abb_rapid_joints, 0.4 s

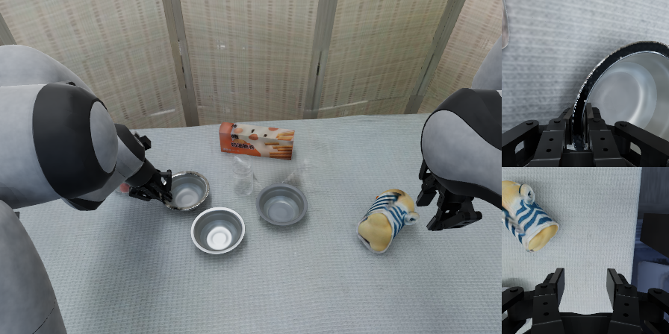R joints 1 -40 -1 -154 0 115 42, 338 -250 307, 2 1 -100, -100 -6 -2, 40. L joints 8 31 0 -118 -37 144 -16, 585 285 34, 7 -36 -93, 18 -91 36, 7. Camera 7 49 794, 67 0 -75, -1 -100 -1
T_ROB_R: MoveAbsJ [1.0,-39.9,-1.0,-154.0,-0.3,115.3,42.1], vmax, fine, tool0;
T_ROB_R: g_MoveTo 39.9;
T_ROB_L: MoveAbsJ [8.5,31.0,-0.4,-117.6,-37.4,143.9,-16.5], vmax, fine, tool0;
T_ROB_L: g_MoveTo 6.6;

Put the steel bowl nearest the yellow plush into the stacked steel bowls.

T_ROB_R: MoveAbsJ [12.0,-21.0,-7.6,-151.2,5.7,134.7,15.4], vmax, fine, tool0;
T_ROB_R: g_MoveTo 39.8;
T_ROB_L: MoveAbsJ [2.7,12.1,0.6,-133.3,-31.7,143.8,-27.0], vmax, fine, tool0;
T_ROB_L: g_MoveTo 0.4;
